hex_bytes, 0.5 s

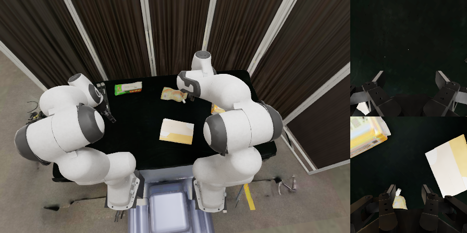R 129 937 645, -1 100 -1, -59 -1 -81, 45. L -380 1000 530, 26 96 -12, -60 26 75, 85. Camera 1151, 1 88 47, 100 -1 0

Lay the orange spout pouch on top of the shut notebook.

60572B9B58037FB9E3773B4F99D7CD71E9107D9001
